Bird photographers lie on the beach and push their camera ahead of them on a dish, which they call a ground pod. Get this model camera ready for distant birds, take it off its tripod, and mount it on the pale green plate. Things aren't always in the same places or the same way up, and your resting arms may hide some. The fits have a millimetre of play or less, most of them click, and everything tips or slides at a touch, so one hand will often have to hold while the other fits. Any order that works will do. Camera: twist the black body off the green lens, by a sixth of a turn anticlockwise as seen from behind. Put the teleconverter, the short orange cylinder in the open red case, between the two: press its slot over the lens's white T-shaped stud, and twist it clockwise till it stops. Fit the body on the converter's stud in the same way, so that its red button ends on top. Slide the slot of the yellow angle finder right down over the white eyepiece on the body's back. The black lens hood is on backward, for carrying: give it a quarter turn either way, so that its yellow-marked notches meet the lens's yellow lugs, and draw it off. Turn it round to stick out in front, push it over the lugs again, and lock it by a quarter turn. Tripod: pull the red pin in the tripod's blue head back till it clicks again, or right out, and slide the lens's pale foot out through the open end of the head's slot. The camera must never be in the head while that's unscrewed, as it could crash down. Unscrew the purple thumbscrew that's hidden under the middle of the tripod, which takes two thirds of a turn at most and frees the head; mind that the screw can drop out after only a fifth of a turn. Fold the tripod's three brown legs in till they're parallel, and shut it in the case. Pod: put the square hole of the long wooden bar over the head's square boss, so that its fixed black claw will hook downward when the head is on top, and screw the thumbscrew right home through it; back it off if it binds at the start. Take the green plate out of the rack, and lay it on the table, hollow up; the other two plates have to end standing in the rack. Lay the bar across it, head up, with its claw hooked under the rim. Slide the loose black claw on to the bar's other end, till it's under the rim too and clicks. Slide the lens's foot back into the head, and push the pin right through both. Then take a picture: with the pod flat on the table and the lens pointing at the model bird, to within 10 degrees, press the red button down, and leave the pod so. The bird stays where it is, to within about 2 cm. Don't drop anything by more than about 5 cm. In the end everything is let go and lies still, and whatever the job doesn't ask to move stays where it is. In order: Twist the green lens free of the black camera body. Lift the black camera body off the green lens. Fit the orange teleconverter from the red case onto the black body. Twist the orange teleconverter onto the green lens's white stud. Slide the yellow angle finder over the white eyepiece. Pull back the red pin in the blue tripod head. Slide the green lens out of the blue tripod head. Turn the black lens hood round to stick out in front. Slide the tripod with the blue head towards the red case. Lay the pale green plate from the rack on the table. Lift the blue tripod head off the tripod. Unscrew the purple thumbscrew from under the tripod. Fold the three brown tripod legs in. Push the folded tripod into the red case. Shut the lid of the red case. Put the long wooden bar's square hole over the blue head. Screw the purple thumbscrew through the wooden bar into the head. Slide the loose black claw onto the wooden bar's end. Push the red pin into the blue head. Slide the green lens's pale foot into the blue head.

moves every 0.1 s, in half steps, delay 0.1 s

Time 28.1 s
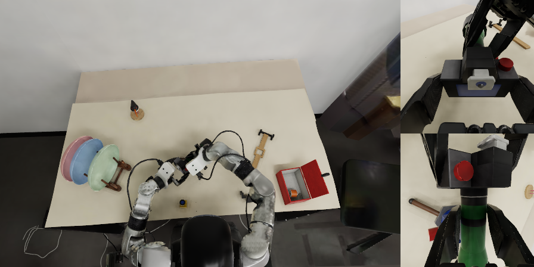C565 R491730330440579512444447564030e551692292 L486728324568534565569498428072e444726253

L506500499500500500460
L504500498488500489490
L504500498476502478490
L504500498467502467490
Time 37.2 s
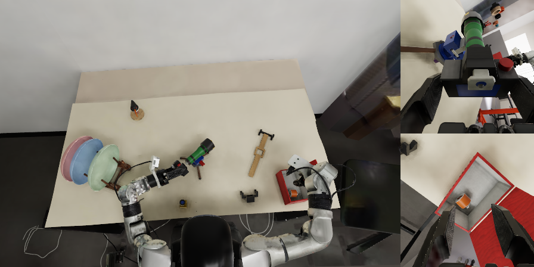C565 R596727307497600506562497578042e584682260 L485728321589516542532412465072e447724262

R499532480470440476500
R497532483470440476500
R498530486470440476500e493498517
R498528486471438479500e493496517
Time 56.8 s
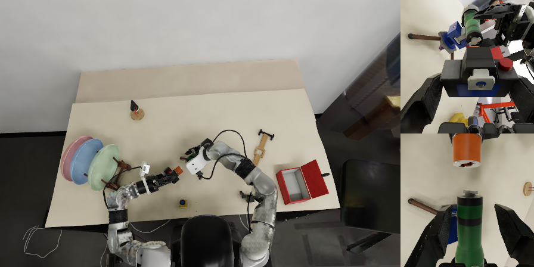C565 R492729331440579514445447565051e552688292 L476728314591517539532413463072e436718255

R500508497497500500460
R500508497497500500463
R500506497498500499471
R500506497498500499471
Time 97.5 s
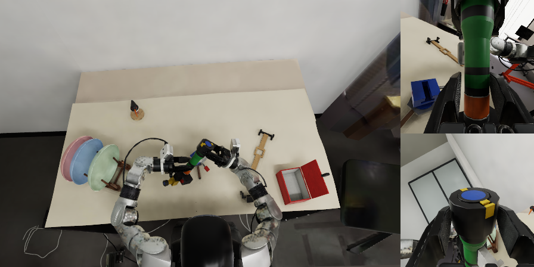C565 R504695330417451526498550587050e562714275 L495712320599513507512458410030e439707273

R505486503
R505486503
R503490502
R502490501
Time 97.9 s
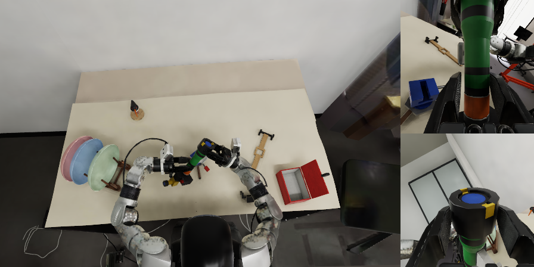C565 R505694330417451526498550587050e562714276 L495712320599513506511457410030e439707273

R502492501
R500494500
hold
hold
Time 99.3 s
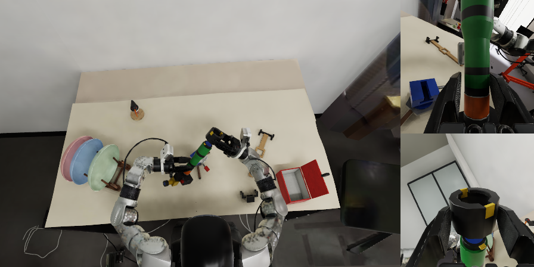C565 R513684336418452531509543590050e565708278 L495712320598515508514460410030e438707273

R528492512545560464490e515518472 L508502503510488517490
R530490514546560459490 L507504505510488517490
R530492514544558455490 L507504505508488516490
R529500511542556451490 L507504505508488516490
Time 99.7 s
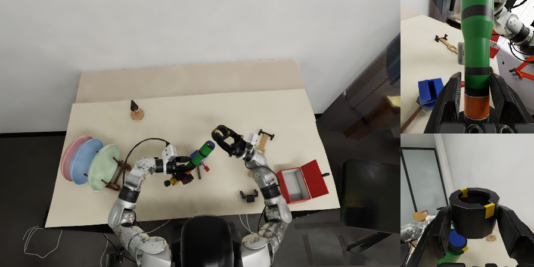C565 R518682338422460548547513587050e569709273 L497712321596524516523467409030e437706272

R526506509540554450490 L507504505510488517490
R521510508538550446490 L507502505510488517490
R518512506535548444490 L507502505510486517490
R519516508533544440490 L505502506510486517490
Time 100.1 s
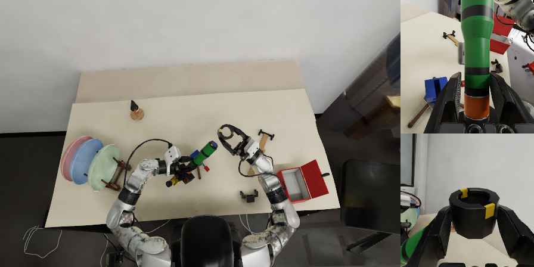C565 R523683340428471563569477568050e574706270 L498713321591534524533475409030e436705271

R520518507532542437490 L507498505511488515490
R520520509529538435490 L505498506511488515490
R522522511526538432490 L507498507511486515490
R525522513524534431490 L507498507513486516490
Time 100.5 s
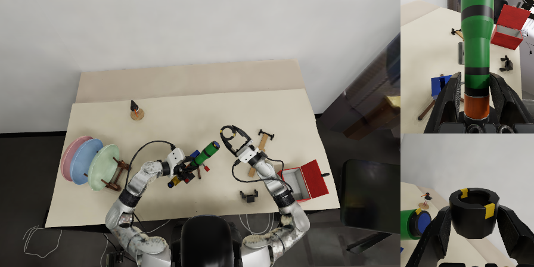C565 R526685341435484574566440546050e579700267 L499713322585541532541484410030e436704271

R525518513524532429490 L507498507513486516490
R527518514522528427490 L507498507511488515490
R528520515519526425490 L507500507511488515490
R530522516517520424490 L508502506511488515490
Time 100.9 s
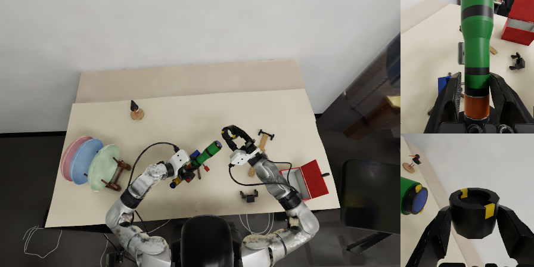C565 R528686342442499582539412527050e581692266 L500713323579546541548495413030e436704273

R530524516517518421490 L509504504510488517490
R527528514515514420490 L509504504510486517490
R525528510513512419490 L508504506510486517490
R525532510511508419490 L508504506510486517490
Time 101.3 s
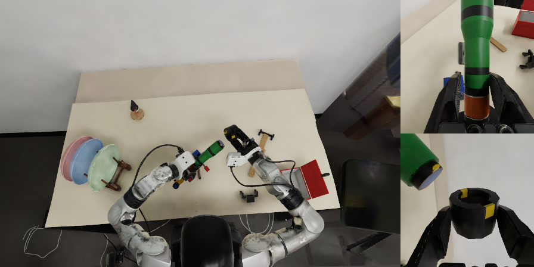C565 R530689342449517585496402517050e582686267 L502713323571551549554506416030e438703275

R525530510509504418490 L507504507510486517490
R525530510506498419490 L507504507510486517490
R525528510506494419490 L507506507510486517490
R515528506505498445490 L503506507508490513490
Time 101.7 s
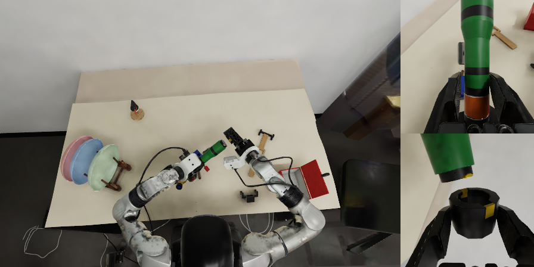C565 R530693342457535583451413511050e581682268 L504713324562554557559516421030e441703278

R506528499502504472490 L499506504505494506490
R503518500501506491490 L495504507
R508504506502506497490 L498502506
R515500510504506498490 L497502508
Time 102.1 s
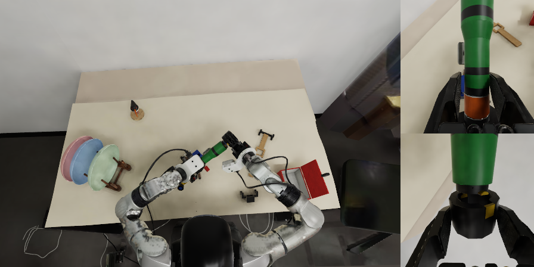C565 R529696340460540582441420510050e580681269 L504713323560555558559519422030e442703279

R515498510503506500490 L497502508
R515498510503506500490 L497502508
R515498510503506500490 L499500504
R513496509503506500490
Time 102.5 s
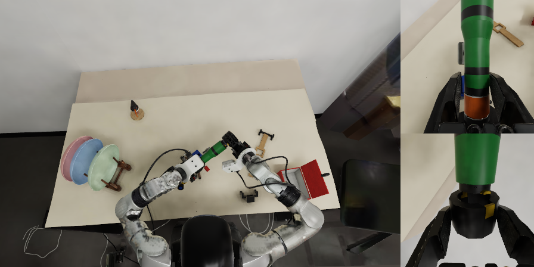C565 R530697341461540583441420510050e580681269 L504713324559554560560520422030e442703279

R507496507
R502496504
hold
hold
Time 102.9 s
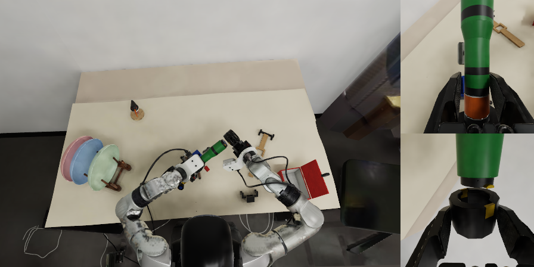C565 R531696342462539584441420510050e580682270 L504713324559554560560520423030e443704279

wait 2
R492502497
R485504497500500503490
R482504494502502504490
R486506495
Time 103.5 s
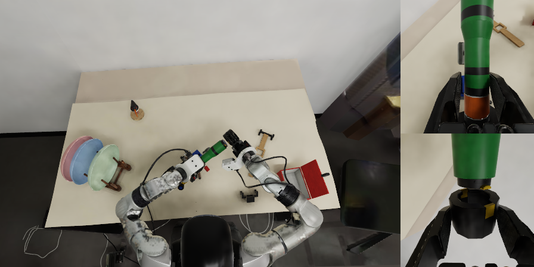C565 R529696342462537585443419510050e580682270 L504713324559555560560520423030e443704279

R495506497
R497506498
R493508495
R490510493
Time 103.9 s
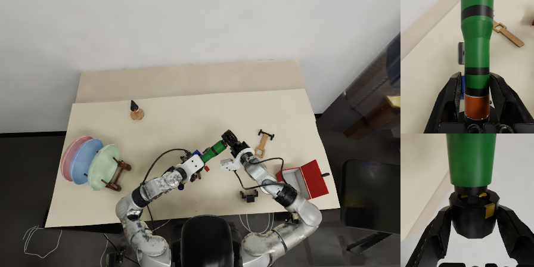C565 R529696342463537585443418510050e580683271 L504713324559555560560520423030e443704279

R489512492
R487512491
R490508493
R492506494
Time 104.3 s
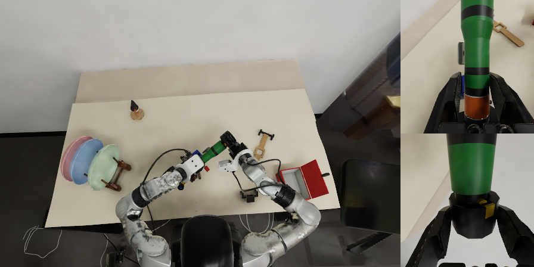C565 R528697341464536586443418511050e579684271 L504714324559555560560520423030e443704279

R493506495
R493508495
R493508495
R493506495
R493506495
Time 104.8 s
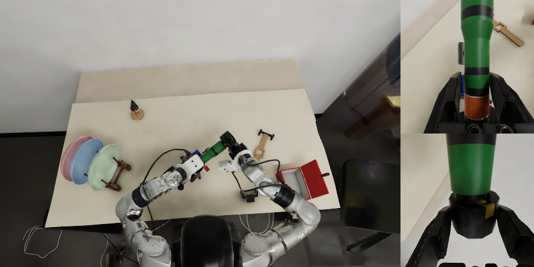C565 R528697341464537586443419511050e579684271 L503714324559555559560520422030e443704279

R495504497
R495504497
R495504497
R496502499
R497502498
R497502498
R497502498
R497502498
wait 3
R506498502
R512496504499500502490
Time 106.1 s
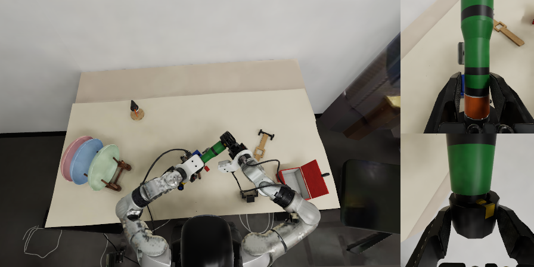C565 R528697341464537586443419511050e579684271 L503714324559555559560520422030e443704279

R515494506
R515494506
R514496508
R513496506499506502490
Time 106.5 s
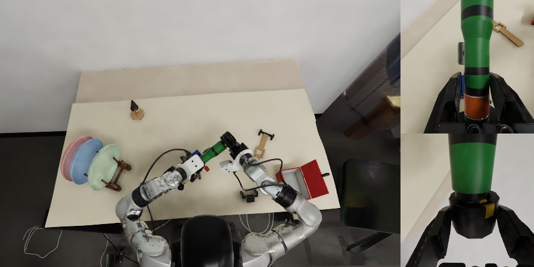C565 R528697341462537585443419509050e580683271 L504714324559555559560520422030e443704279

R511498505499506502490
R509500504499508502490
R504502501500508503490
R502502501500508503490 L498504499
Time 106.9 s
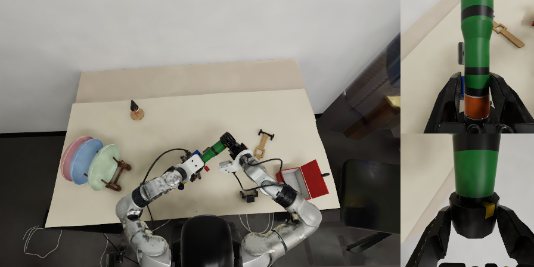C565 R527698340461538584443418510050e580683271 L504713324559554560560520423030e443704279

R504502501502508501490 L498504499
R505500503 L498504499
R505500503
R505498503
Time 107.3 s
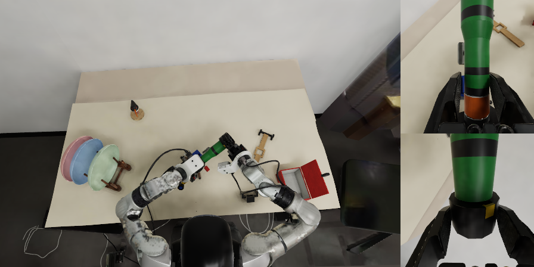C565 R527698340463537585444418511050e579684271 L503713324559555560560520423030e443704279

R508498503
R508498503
R507498505
R507496505
R507496505
R505496503
R505496503
R505498503
R503498502
R503498502
R503498502
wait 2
R500500500
R498502499
hold
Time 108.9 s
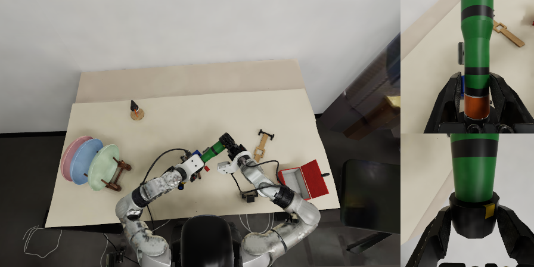C565 R527698340463537585444418511050e579684271 L503713324559554560560520423030e443704279

hold
R498500499513492506490 L501502498487508494490
R498500499524484512490 L501502498475516487490
R498496499533478516490 L501500498468522482490
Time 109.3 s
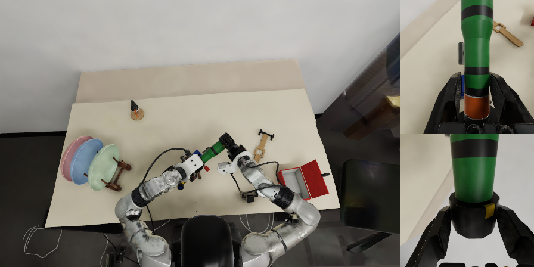C565 R526699340459532586446416505050e580685270 L503714324562557554558513419030e442703279

R496488499537476517490 L503496500469522478490
R494488498539476518490 L502496501469522478490
R497490498539476518490 L502496501468522480490
R497490498538476519490 L503496500468522480490
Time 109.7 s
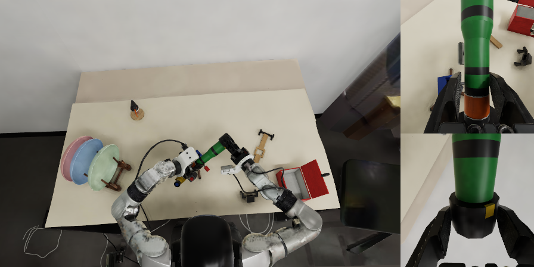C565 R526698340446507584457412480050e581689267 L504714324575556534547490412030e441700279

R495492497536476518490 L501498498467522481490
R495496494534476517490 L501500496465522480490
R495496494536476515490 L501502496465522480490
R494498491536474515490 L502502494463522479490
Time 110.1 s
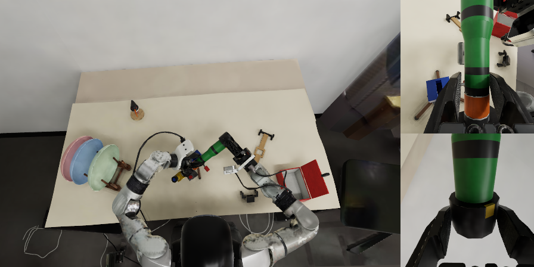C565 R526697340437483575471415457050e581693267 L504714324584552515534469411030e443697282

R496500492536474515490 L502500494465524480490
R496500492525482510490 L502498494476516485490
R497502493510490503490 L498498496486508492490
R497498493500496500490 L500494493493504495490
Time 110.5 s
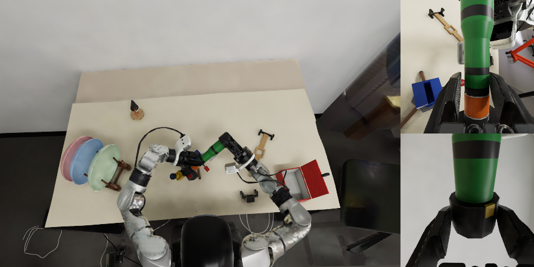C565 R526697340431468565482421442050e579697269 L504714324589546500523455414030e446696284

R501498496494500498490 L502494494
R502496497 L502492494
L502494497
L502494497
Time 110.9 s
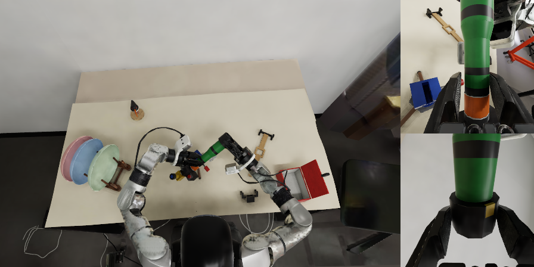C565 R526697339431470566480420443050e579697269 L504714324589545499522454414030e446696284

L502494497
L502496497
L501496498
hold
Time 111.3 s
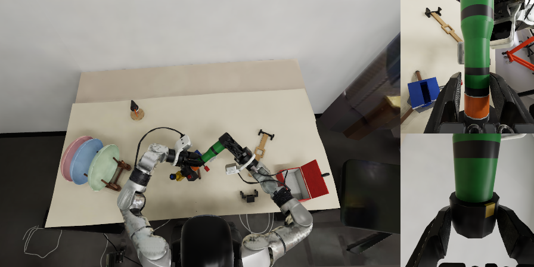C565 R526697339431470566481420443050e579697268 L504714323589545498522453415030e446696284

hold
hold
hold
R498500499500500500523
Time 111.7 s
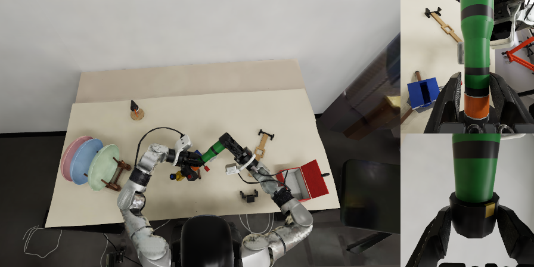C565 R526697339431470566481420444050e579696268 L504714323589545498522453414030e446696284

R498500499500500500523
R500500500500500500520
hold
hold
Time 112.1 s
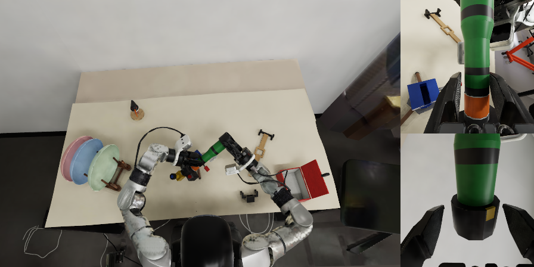C565 R525697339431471566481419444072e580696268 L504713323590544498521453414030e446696284

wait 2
R520508482
R537516465
R542516461488506506490
R532508472477510515490
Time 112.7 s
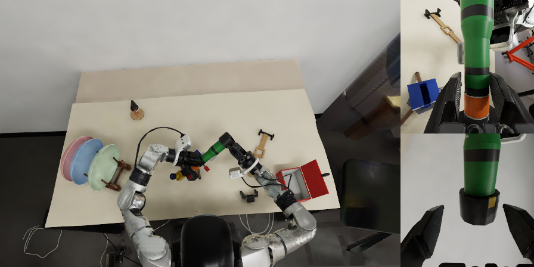C565 R531701335432473568479418447068e582695264 L504713323590544498521453414030e445696283

R522502486460516525494 L476514513495472504490
R515504496448522532500 L453524528490446503490
R510508500440524533500 L439526535488430504490
R506512502437526534500 L443518536490430500490
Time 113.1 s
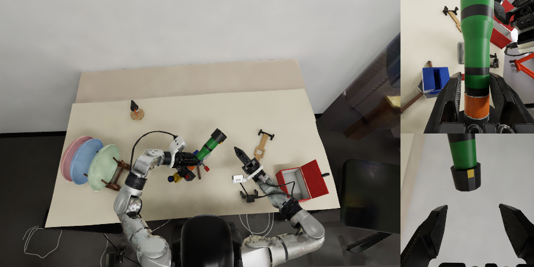C565 R535702333444484582489404474063e584691259 L497719327586548519545450426030e442700279

R500520500437526534500 L443516536489430502490
R496522499437526534500 L439514538490430500490
R490530497435526533500 L439518538489428502490
R482534497435524533500 L440520536490428500490
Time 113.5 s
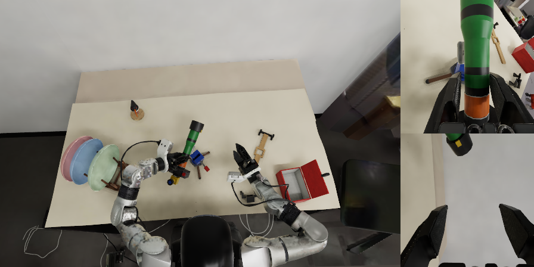C565 R535704334460507591507401511063e584690260 L486724334569553550573447456030e439708273

R478536497435524533500 L440516536492428501490
R478540497435526530500 L435516537492426501490
R476546495433526529500 L435518537490426503490e537544492
R476552493432526527500 L435522537489426502490e546542498
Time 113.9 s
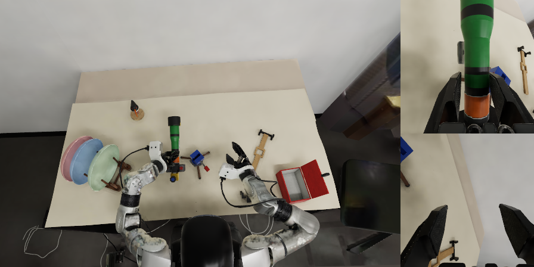C565 R529709334468533589531415543063e579696268 L475728340540558571585447495030e443715270

R471554492432528527500 L434526534488426504490
R470552494433528526500 L420530534487424508490
R465558495433528526500 L426534531487426508490
R462558495433528526500 L429536531486426510490
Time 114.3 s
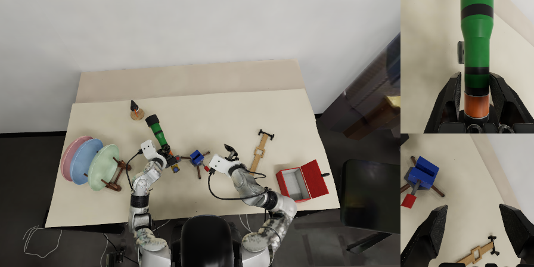C565 R521716333472560575552444564063e567701281 L463733346507564577578448536030e451720271

R449558493434528527500 L431532532486426510490
R437564485430524529500 L432532530486426510490
R429562486432524530500 L440530526487434511490
R429558489434524531500 L446530521487442511490
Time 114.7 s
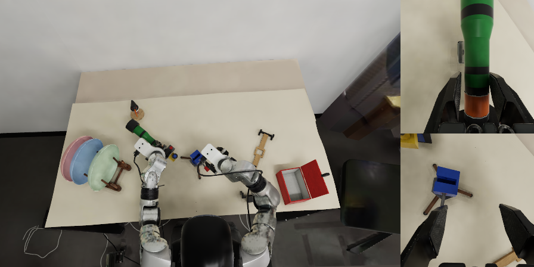C565 R511726332470580552570481569063e556700288 L452738352473570566554454570030e458718277

R453538494457516519500e470486515 L455532515491456513490
R481516499481508509500e500480507 L467536511492468511490
R494504498 L485530507497486510490
R487502494 L495520507500496510490
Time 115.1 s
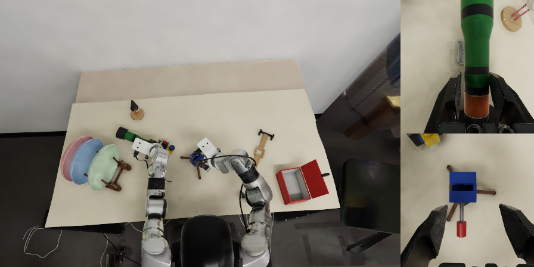C565 R507731332468586540577499564063e551699290 L445745354458573554536459584030e463714282

R488498496 L502512504502502511490
R491498499 L507518500497504510490
R494498498e510482503 L508518499496506509490
R496500499e510484503 L511516495494508508490
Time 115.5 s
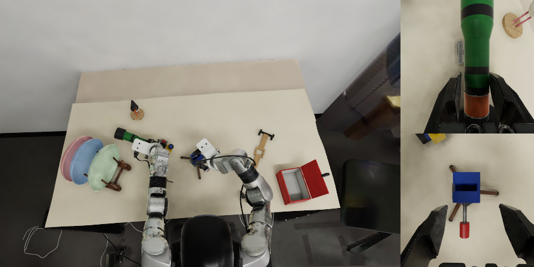C565 R506731332467586540576499565063e551698290 L444746356456570556534455583030e464713283

R493500495 L512516494491508509490
R493502495 L512516494491508509490
L513516492491508509490
R503500502 L513516492491508509490
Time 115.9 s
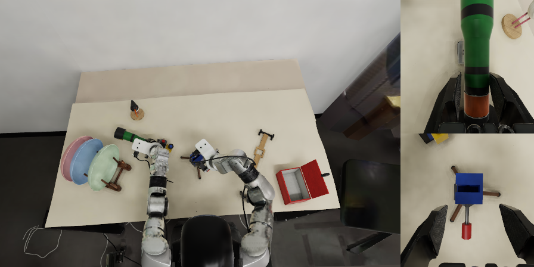C565 R505731331466586539576500566063e552697290 L444746356456570556535455583030e464713283

L510516493492506504490
L509514494493504503490
L509512494494504501490
L506510495
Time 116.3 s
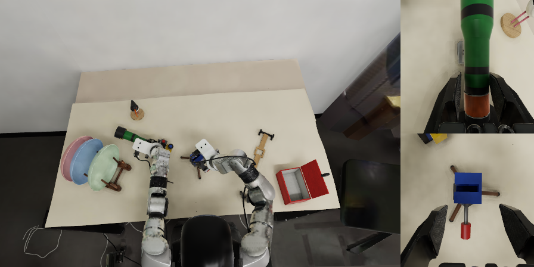C565 R506731331467586539576500565063e552697290 L444746356455569557537457582030e464713282

L506510495
L506510495
L506510495
L506510495
L506510495
L506510495
L506510495
L506510495
L506510495
R491510499498502499500 L502506497
R482520497496504499500 L500500500
R478534504 L502502501496502499523
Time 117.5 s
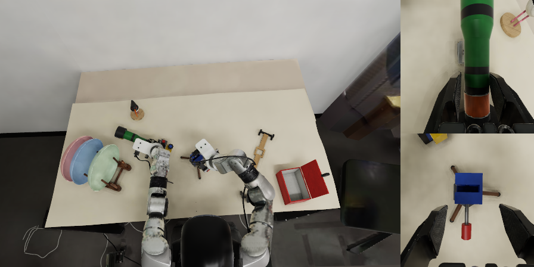C565 R504732331467586539576500565063e551697290 L444746356455569557538458582030e464713282

R479544512 L501502498497500498523
R488546521 L500500500498500499519
R491544520 L495480511507498500500
R495528514 L495476511509498501500
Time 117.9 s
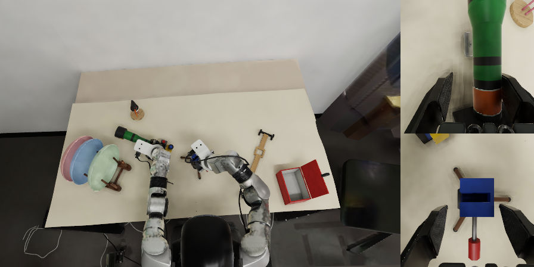C565 R501739333466586537577502564063e548699291 L445750354457573553539462584051e464713282

R500516507 L495476511509498501500
R503506502501500498460 L509458494509498501500
R500504500501500498460 L523444475
R500504500501500498460 L520434455504500501485
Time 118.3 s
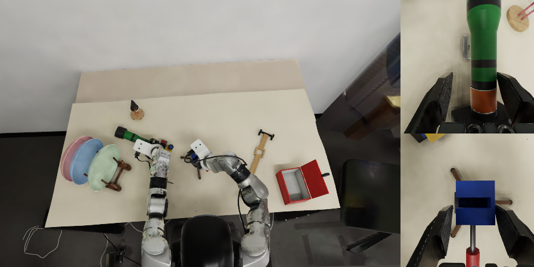C565 R501740334467586538577502564040e548699291 L445745352455572553537461584051e463716280

R502504501501500498460 L512436442503502502485
R500502500501500498460 L477442422505504503491
R500502500501500498460 L449446405508506506500
R504488498501498498490 L432446395510510510500
